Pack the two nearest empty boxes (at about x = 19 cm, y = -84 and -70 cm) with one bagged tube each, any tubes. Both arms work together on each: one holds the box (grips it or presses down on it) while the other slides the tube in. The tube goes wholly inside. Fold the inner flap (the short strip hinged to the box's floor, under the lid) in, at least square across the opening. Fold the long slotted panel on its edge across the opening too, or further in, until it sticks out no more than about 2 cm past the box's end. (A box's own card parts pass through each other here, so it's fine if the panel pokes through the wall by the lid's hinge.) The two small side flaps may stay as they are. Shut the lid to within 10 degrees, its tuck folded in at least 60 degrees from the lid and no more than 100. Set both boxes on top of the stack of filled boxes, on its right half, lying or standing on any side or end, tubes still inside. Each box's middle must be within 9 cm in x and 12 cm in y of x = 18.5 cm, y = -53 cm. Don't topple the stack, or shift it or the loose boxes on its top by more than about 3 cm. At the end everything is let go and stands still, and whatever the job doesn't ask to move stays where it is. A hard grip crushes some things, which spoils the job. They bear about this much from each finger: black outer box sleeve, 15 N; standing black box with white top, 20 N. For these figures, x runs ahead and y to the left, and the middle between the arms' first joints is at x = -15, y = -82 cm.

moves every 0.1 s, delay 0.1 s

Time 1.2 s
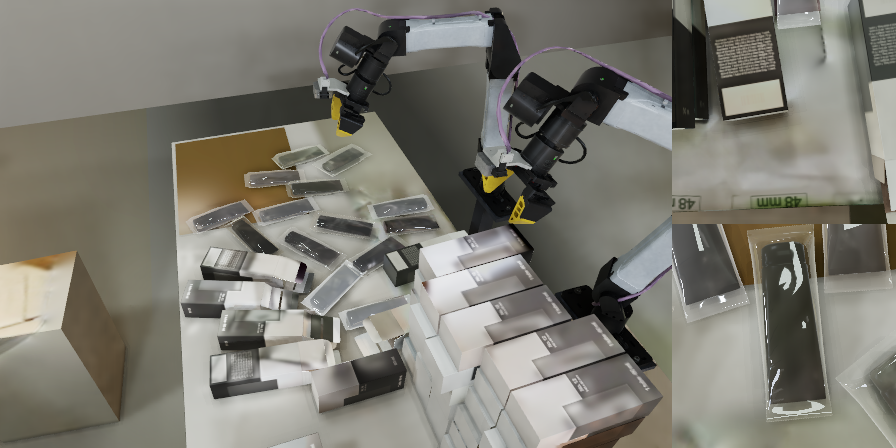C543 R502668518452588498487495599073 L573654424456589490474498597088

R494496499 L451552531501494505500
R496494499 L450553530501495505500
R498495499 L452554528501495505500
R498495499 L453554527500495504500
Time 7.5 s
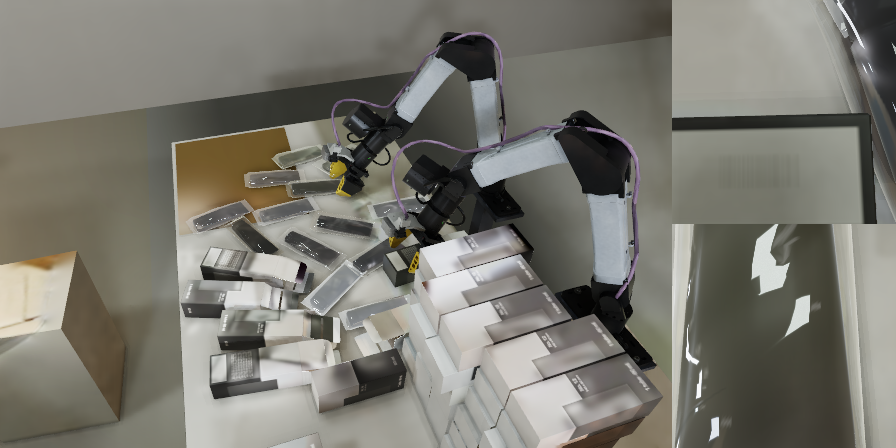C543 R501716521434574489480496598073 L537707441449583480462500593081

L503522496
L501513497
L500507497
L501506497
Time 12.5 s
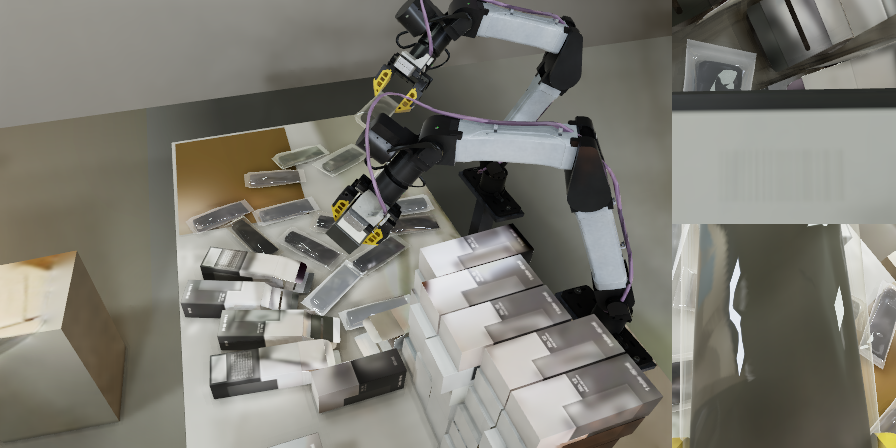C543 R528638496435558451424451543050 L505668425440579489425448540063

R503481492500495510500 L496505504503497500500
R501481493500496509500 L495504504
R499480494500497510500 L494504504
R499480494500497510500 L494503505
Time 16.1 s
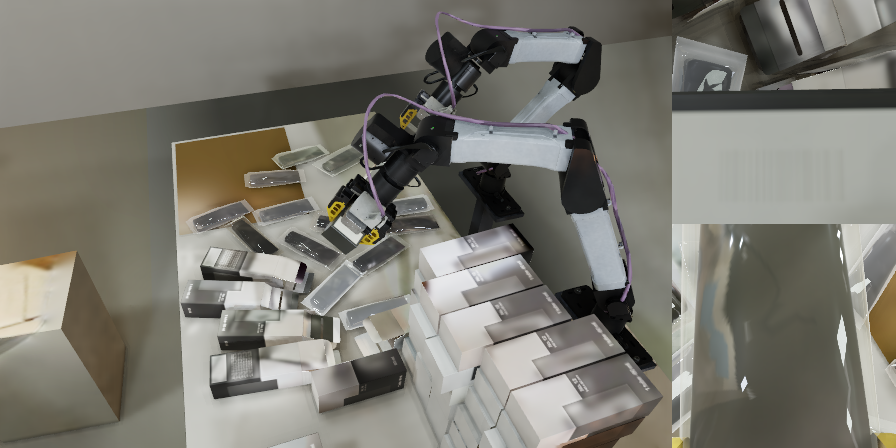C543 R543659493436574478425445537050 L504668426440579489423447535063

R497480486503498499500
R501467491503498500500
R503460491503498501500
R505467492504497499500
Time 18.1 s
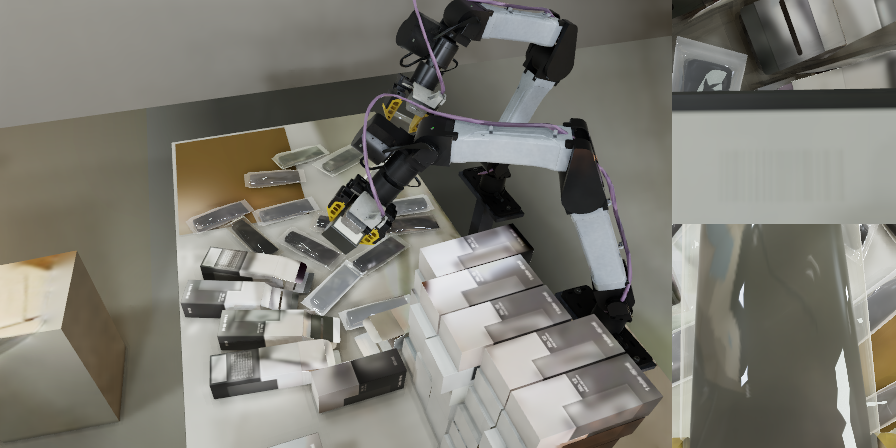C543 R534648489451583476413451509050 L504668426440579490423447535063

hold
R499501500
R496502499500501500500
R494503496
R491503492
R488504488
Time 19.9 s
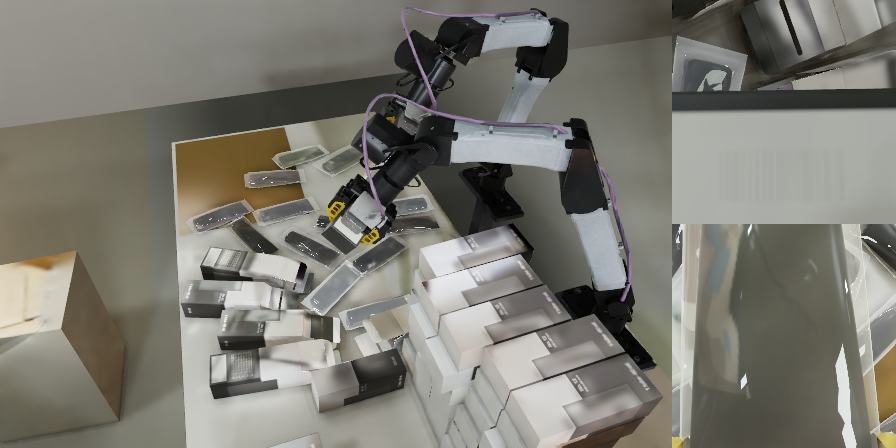C543 R530652477447581477415450517050 L504669426440579490423447535063

R487508472491520512500
R485512467492517511500
R482513469492515509500
R483513481494510506500
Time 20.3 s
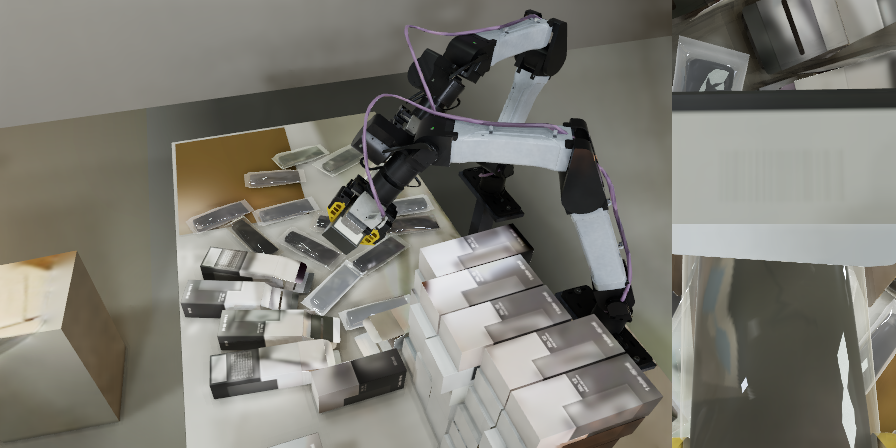C543 R530656467439576478422445529050 L504669426440580489423447535063

R485514491496506504500
R488513500498504503500
R489512503498503503500
R491509503499503503500
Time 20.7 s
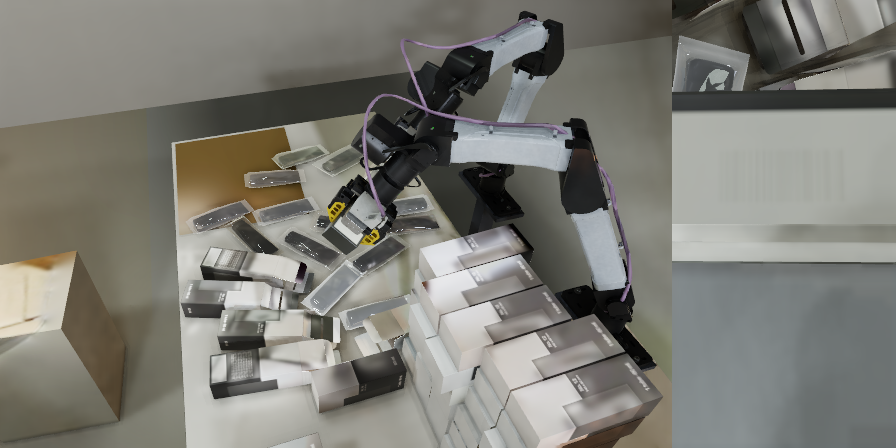C543 R528659464437574478424445534050 L504669426440580489423447535063

R492506502499503503500
R494502500499502503500
R494502500499502503500
R495502500500502503500
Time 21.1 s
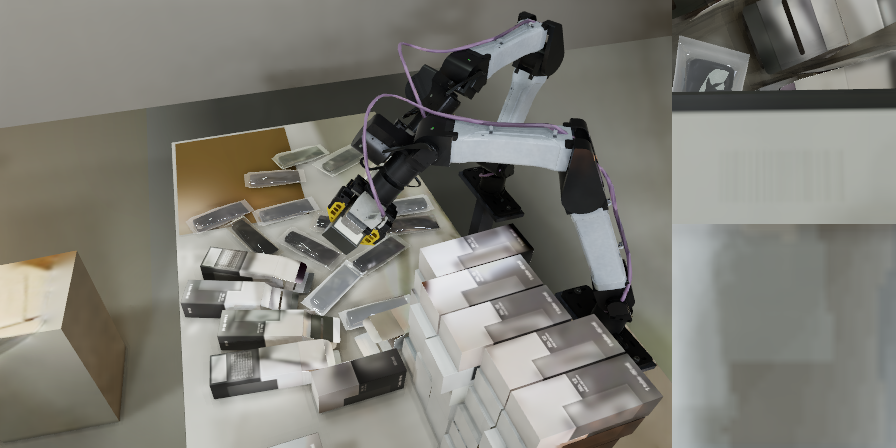C543 R527661465436574478424445535050 L504669426440580489423447535063

R495503501500502502500
R495502501
R496501501
R497500501
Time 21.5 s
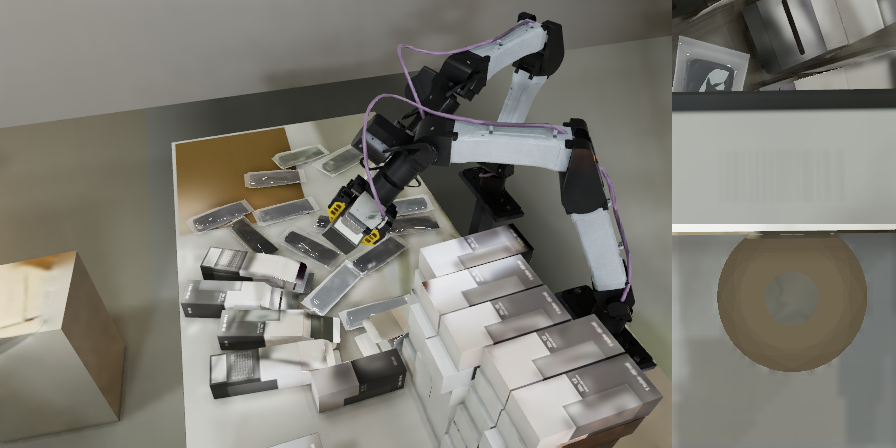C543 R526661464435573478425444535050 L504669426440580489423447535063

R498501502
R499501501
hold
hold
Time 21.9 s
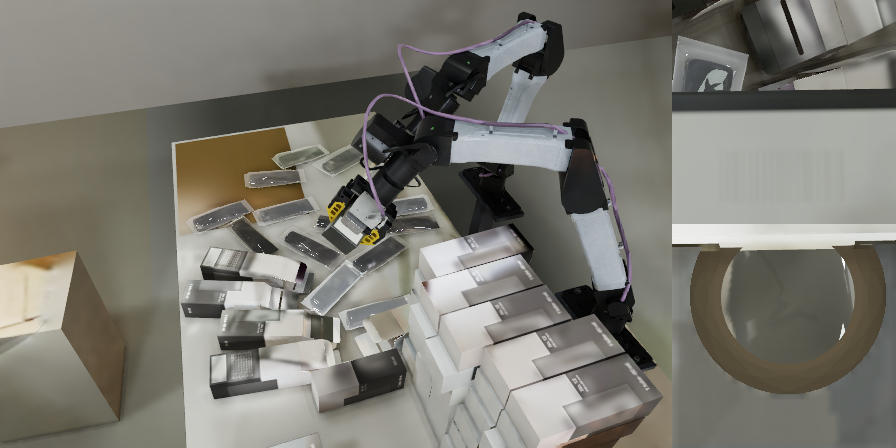C543 R526661464434572478426443536050 L504669426440579489423447535063

hold
hold
hold
hold
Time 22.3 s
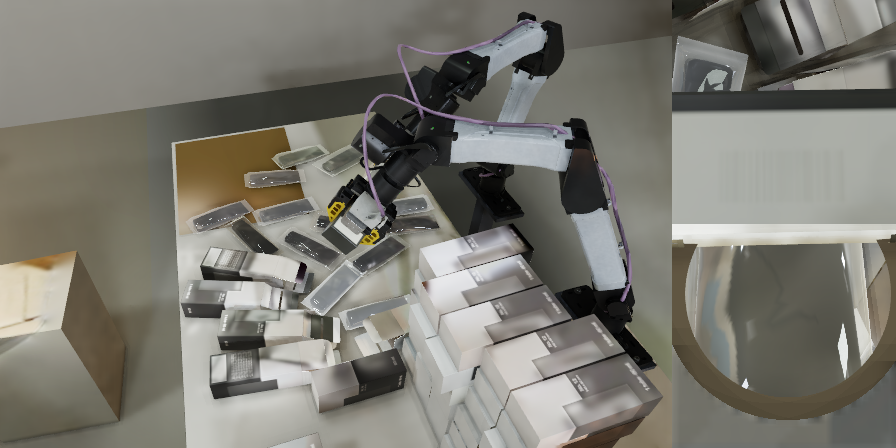C543 R526661464434572478426443536050 L504669426440579490423447535063

hold
R501500500500500500540
R501500500500500500540
R501500500500500500529
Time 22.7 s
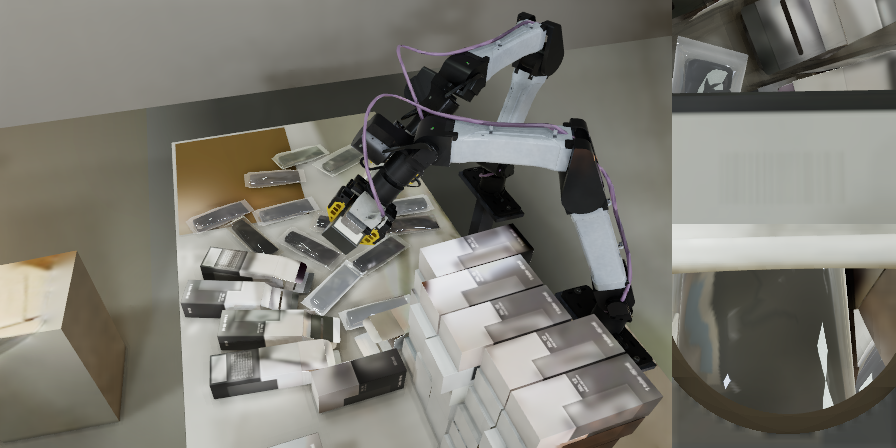C543 R525661464434572479426444536077 L504669426440579490423447535063

R501500500500500500507
hold
hold
hold
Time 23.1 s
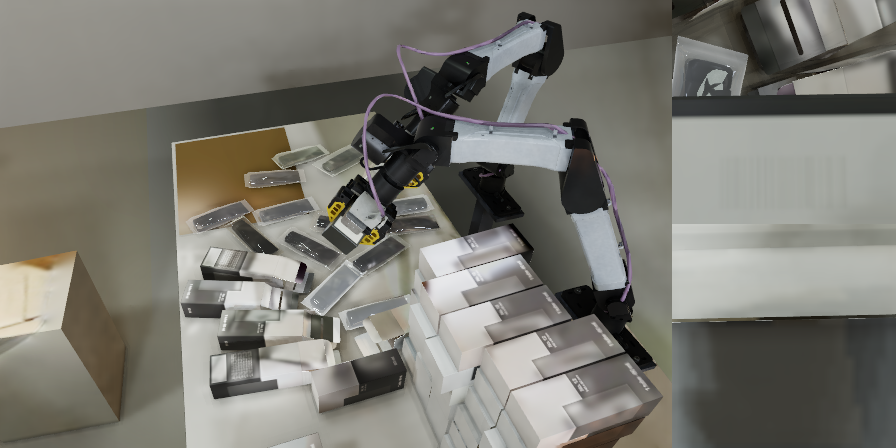C543 R525661464434572479426444536093 L504669426440579490423447535063

hold
R501500499499499500500
R501500498499498500500
R511493499493492502500
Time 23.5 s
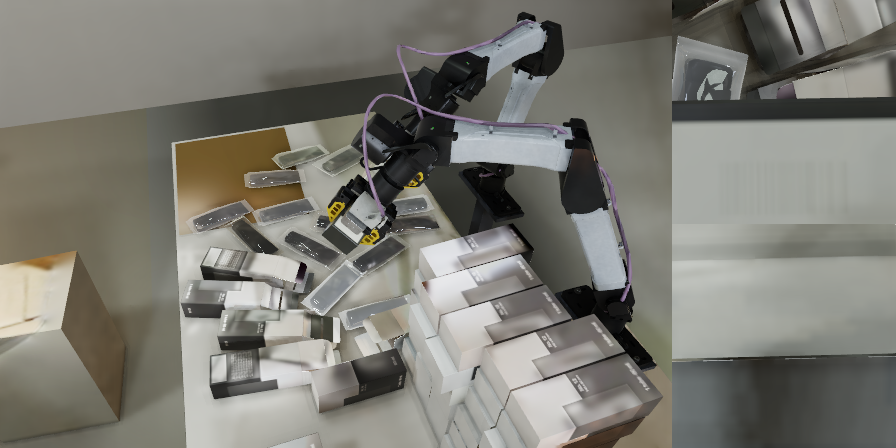C543 R525661464434572479426444536093 L504669426440579489423447535063

R521486500486486503500
R523480512476483503500
R518474518468481502500
R507480516469484500500
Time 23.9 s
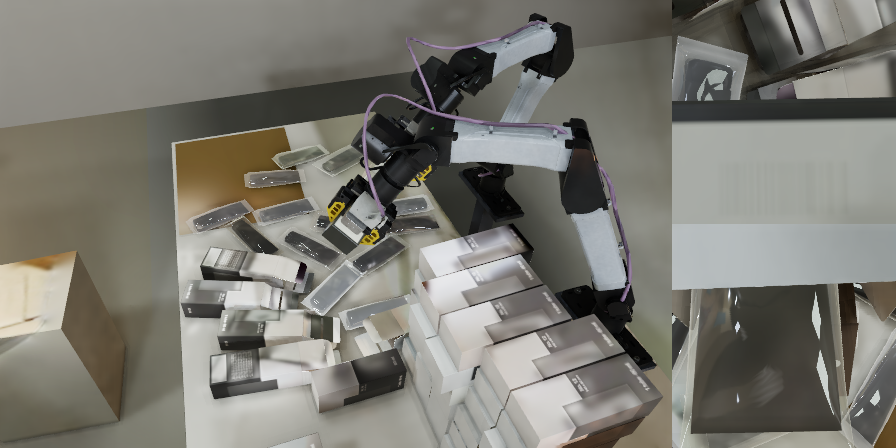C543 R530659470434567465425447540093 L504669426440579489423447535063

R501487505472484499500
R498490494474483499500
R497489494474484500500
R493495499473488499500
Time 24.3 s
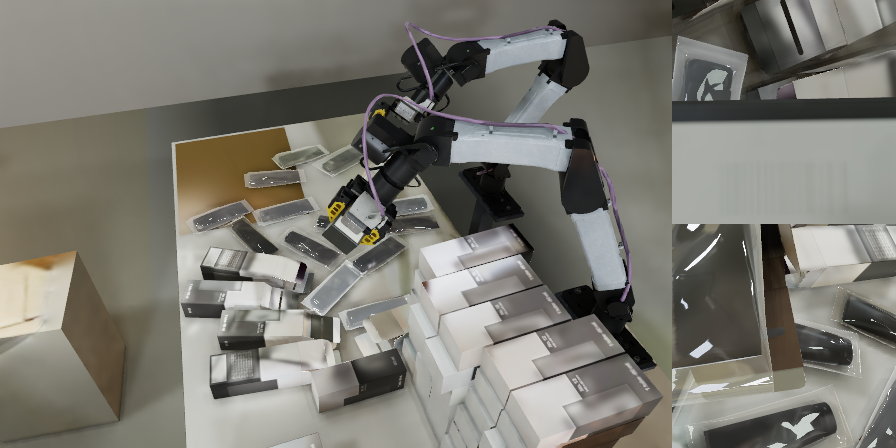C543 R528656478437555445423460549093 L504669426440579489423447535063

R490501503471490498500
R495501499478492498500
R499496493486492500500
R503488489492492502500
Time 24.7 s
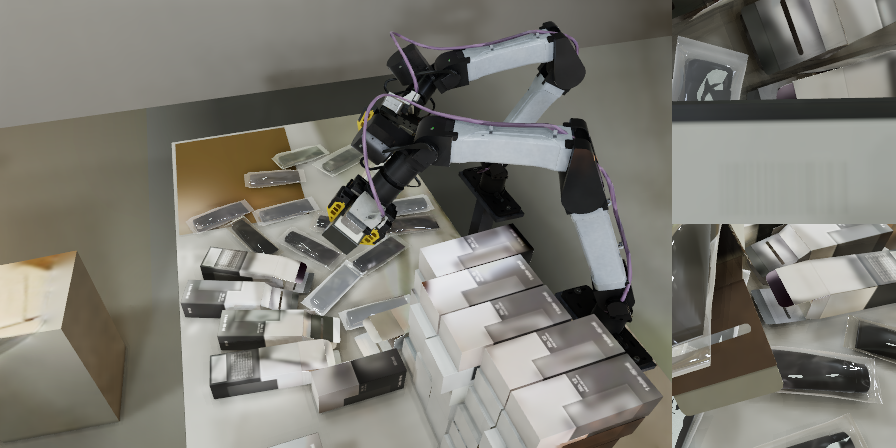C543 R524659482439543433421474555093 L504669426440579489423447535063

R504490490495494502500
R504494493496495501500
R503495494497496500500
R503497495498497500500
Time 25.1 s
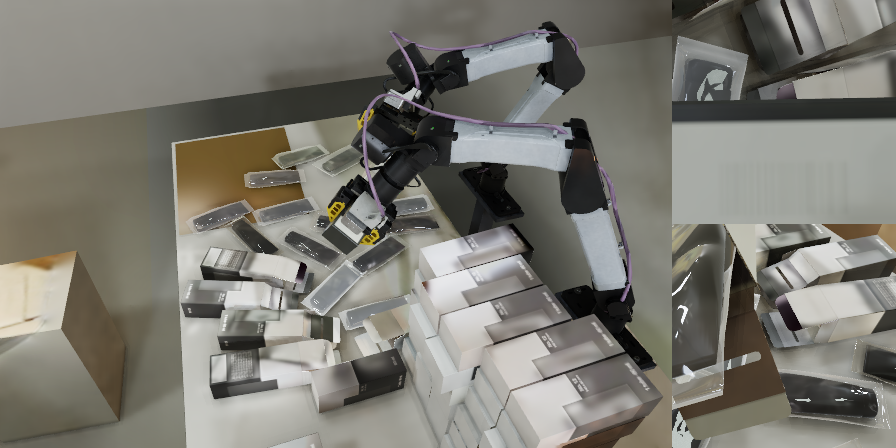C543 R524657480441539429419475553093 L504669426440579489423447535063

R502499497
R501499498
hold
hold
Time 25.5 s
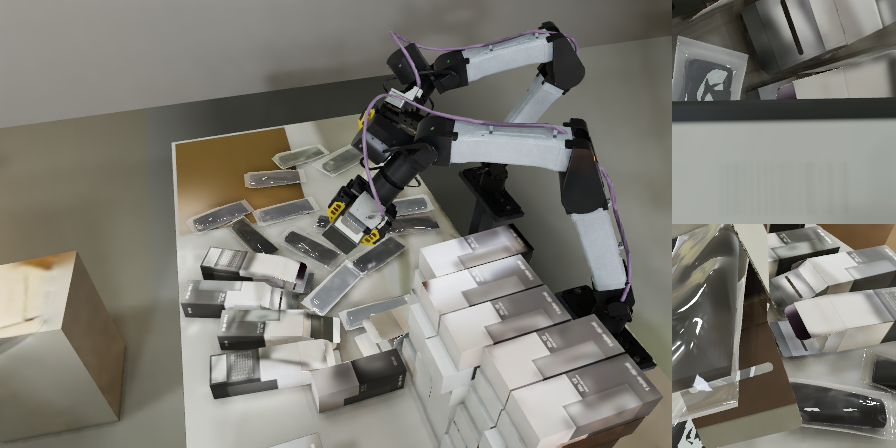C543 R525657479443538427418475552093 L504669426440579489423447535063

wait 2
R495504501498497502500
R491508502496495504500
R486509499498497503500
R483510496501500501500
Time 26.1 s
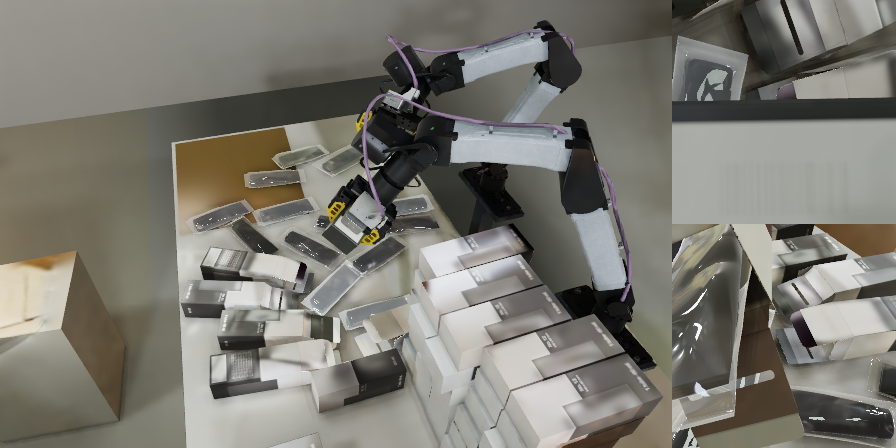C543 R523658479445536425417477550093 L504669426440579489423447535063

R481508488504502500500
R478506481505503499500
R476501479505503501500
R474499481504504502500
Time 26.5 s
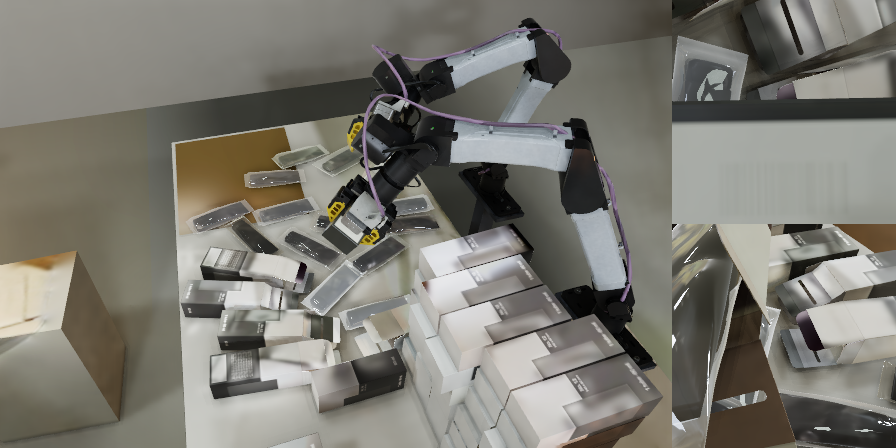C543 R518662473448539424415478547093 L504669426440579489423447535063

R478500486503505502500
R482500488502504502500
R484500490502504502500
R484500491502504502500
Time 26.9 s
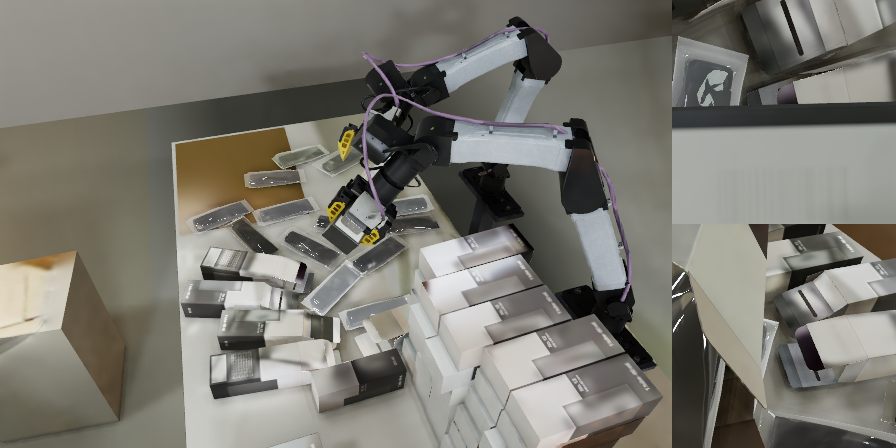C543 R514662467448540424414478546093 L504669426440579489423447535063

R486500493502504502500
R487500495501504502500
R488500496501504502500
R488500496501504502500
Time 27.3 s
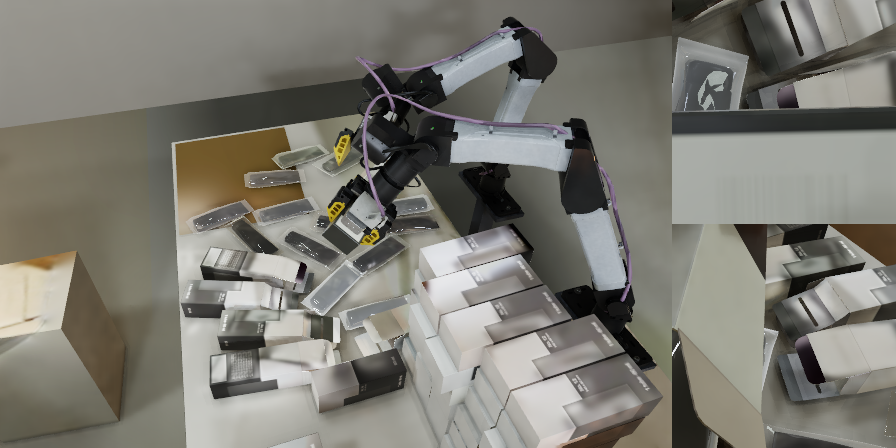C543 R512663463448541424414478547093 L504669425440579489423447535063

R488500495502504502500
R488499495502504502500
R488499495502503502500
R488500496501503502500
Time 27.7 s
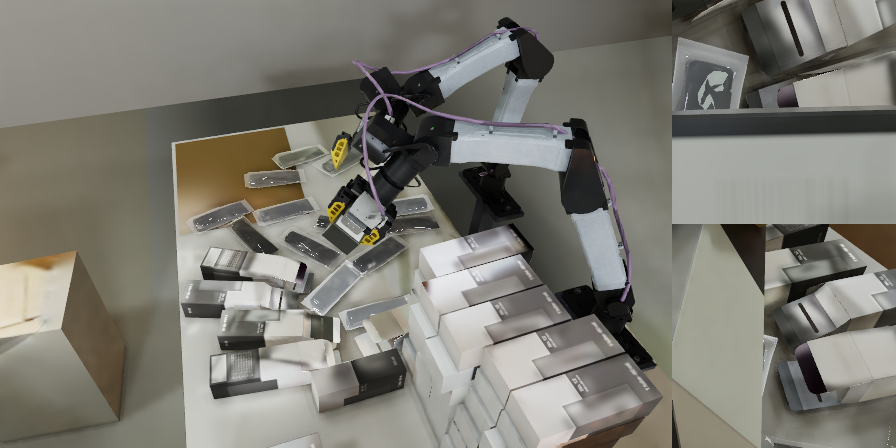C543 R510663460448541425414478547093 L504669425440579489423447535063

R488500496501503503500
R488501496501504503500
R488501495501503502500
R488501494502503502500
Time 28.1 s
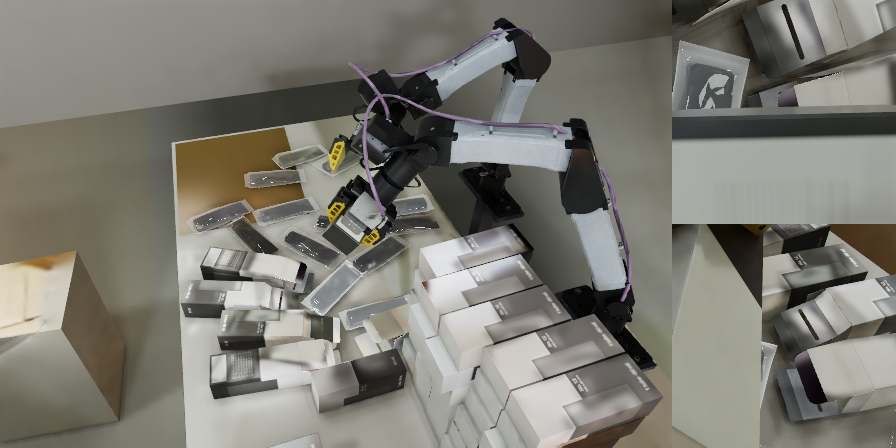C543 R509664458448541425414478547093 L504669425440579488423447535063

R489500496502503502500 L500501503
R491499498501504502500 L501501506
R492499500501504502500 L501501508502503499500
R492499500501504502500 L501501508502503499500
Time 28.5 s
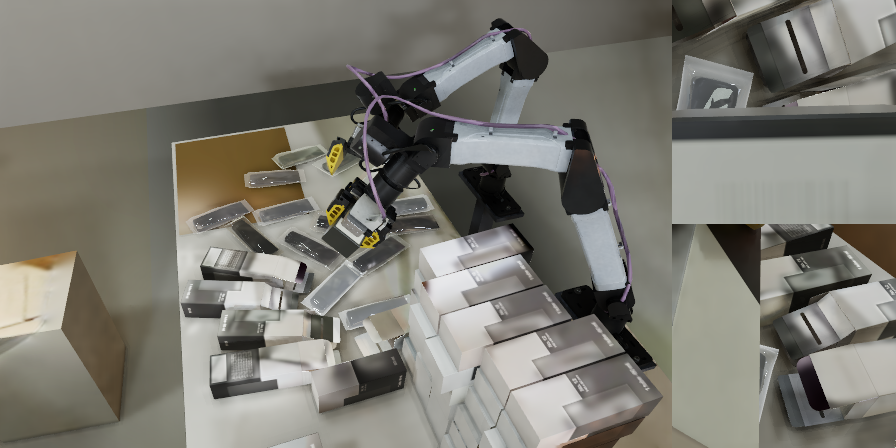C543 R508664457449541424414478546093 L503668423440579486423447534063

R492499500501504502500 L501501508502503499500
R492499500501504502500 L501501508502503499500
R493498500501503502500 L501501507
R493498500501503502500 L502500508502502499500
R493498500501503502500 L502501507
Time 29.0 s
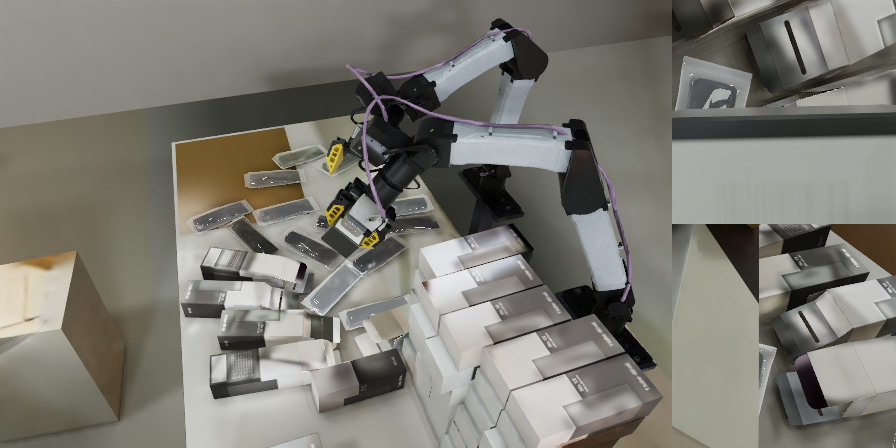C543 R508664457449541425414478546093 L503669423440579486423447535063

R495497503501502502500 L502500507
R498496505 L502500507502502499500
R501494510500501502500 L502500508502502499500
R504493515499501503500 L502500508502502499500
R510491522499501503500 L502500507
R516490527499500503500 L501499504
R523489533499499503500 L500499498
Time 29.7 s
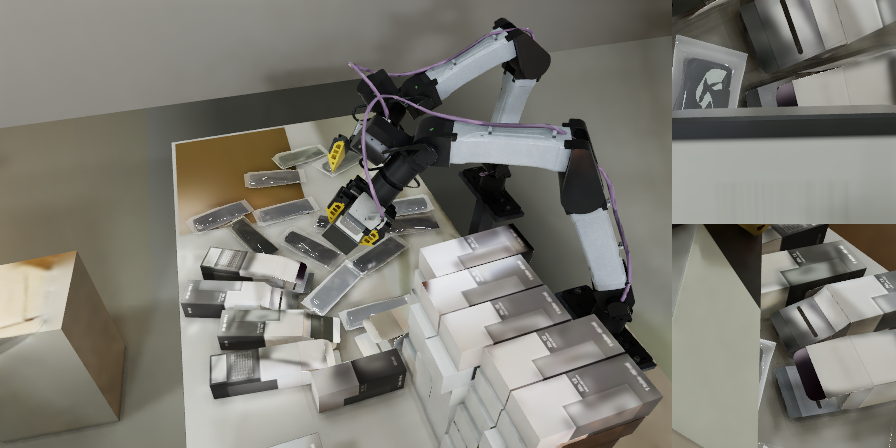C543 R509663460448541425415478547094 L504669427440580491423447536063

R530490535498497503500 L498498489497497501500
R536496537498496502500 L495497484496496502500
R537500537497496501500 L495497485496496503500
R532504532497497500500 L495496486497496502500
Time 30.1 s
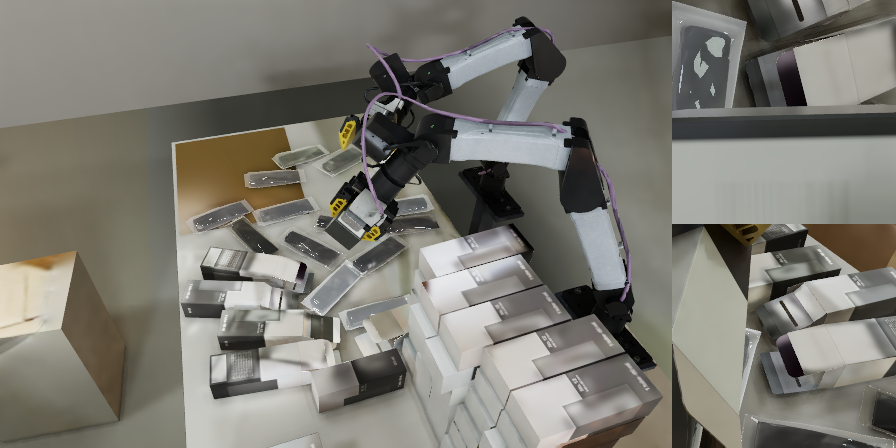C543 R515658472444536425417475550094 L505670429442581494423448537063

R527506526498497500500 L495497488497497502500
R520507513499497499500 L496497492498498502500
R515507505499497499500 L498499496
R512507501499497498500
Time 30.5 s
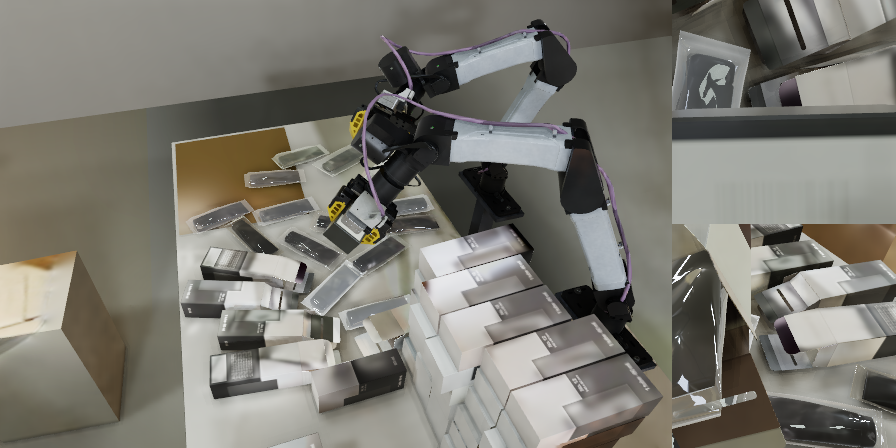C543 R520658479443534425418474551094 L504669426441580490423447536063

R510507502
R509505502
R508505502 L501501501
R507505502 L501502501
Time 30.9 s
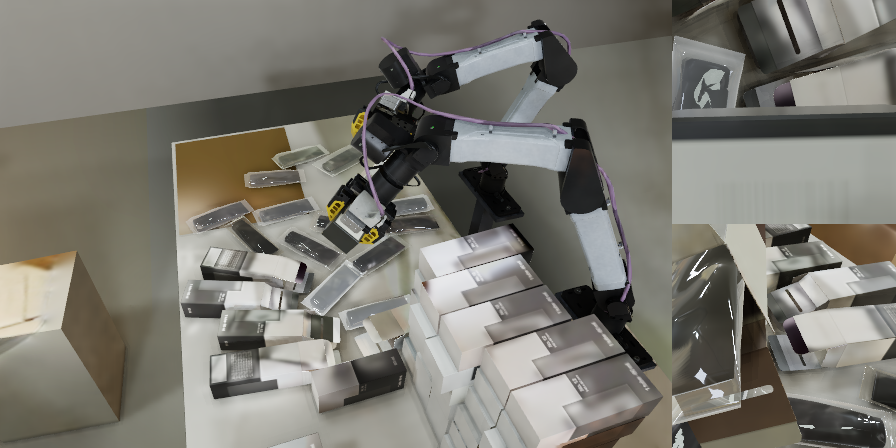C543 R522659479445534424416475549094 L504668426440579490424447536063

R505503501 L502502501
R502502501 L502502501
L502502501
hold
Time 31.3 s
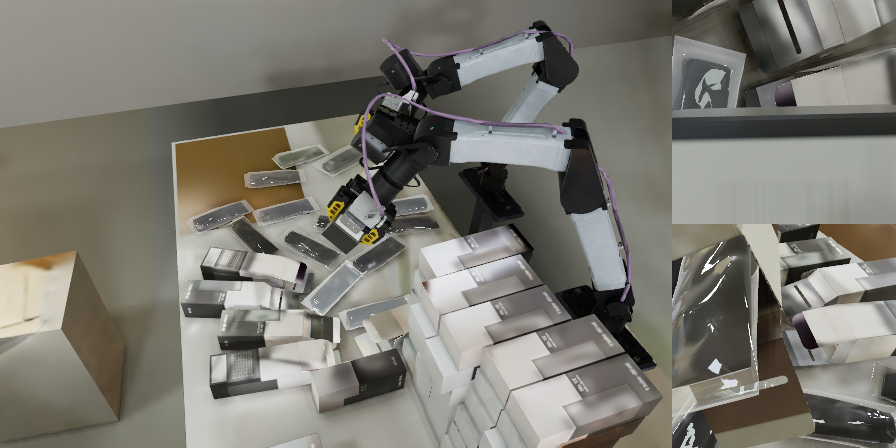C543 R523659479446534423416476548094 L504669426440579490423447536063

hold
hold
R490502497495497504500
R480504494489493508500
R473512492491495506500
